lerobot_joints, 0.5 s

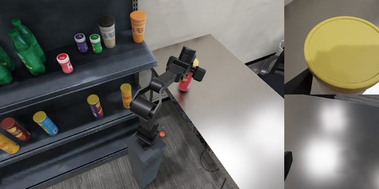R joints 0 71 73 -44 0 0, 354 -251 548, 74 0 -67, 0 -100 0, 86. L joints 20 79 51 -7 0 0, 385 388 448, 77 27 -58, 34 -94 1, 60. Camera -209 10 1139, 35 46 -82, 80 -60 0
{"right_j1.pos": 0.0, "right_j2.pos": 71.0, "right_j3.pos": 73.2, "right_j4.pos": -44.4, "right_j5.pos": 0.2, "right_j6.pos": -0.1, "right_grip.pos": 100, "left_j1.pos": 20.2, "left_j2.pos": 78.8, "left_j3.pos": 50.8, "left_j4.pos": -7.4, "left_j5.pos": 0.4, "left_j6.pos": -0.3, "left_grip.pos": 70}

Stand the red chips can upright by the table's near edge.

{"right_j1.pos": 0.0, "right_j2.pos": 71.0, "right_j3.pos": 73.2, "right_j4.pos": -44.4, "right_j5.pos": 0.2, "right_j6.pos": -0.1, "right_grip.pos": 100, "left_j1.pos": 20.1, "left_j2.pos": 80.0, "left_j3.pos": 48.2, "left_j4.pos": -3.1, "left_j5.pos": 0.4, "left_j6.pos": -0.3, "left_grip.pos": 63}
